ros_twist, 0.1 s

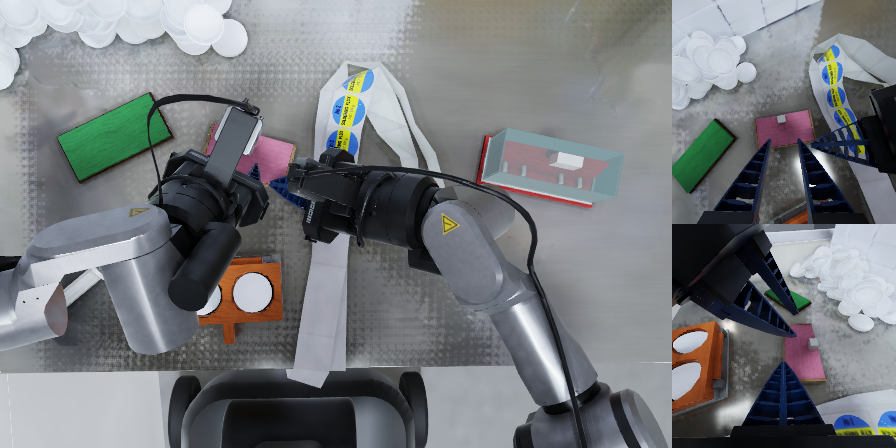R 413 18 54, 21 80 -56, 97 -26 0, 0. L 436 69 95, 52 -18 -83, -42 -91 -6, 36. Camera 315 -28 839, 6 -4 -100, -1 -100 4

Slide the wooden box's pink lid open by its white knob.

right_twist: {linear: {x: 0.000, y: 0.000, z: 0.000}, angular: {x: 0.00, y: 0.00, z: 0.00}}
right_gripper: {position: 0.000}
left_twist: {linear: {x: 0.080, y: -0.019, z: -0.056}, angular: {x: -0.27, y: -0.18, z: 0.28}}
left_gripper: {position: 0.034}
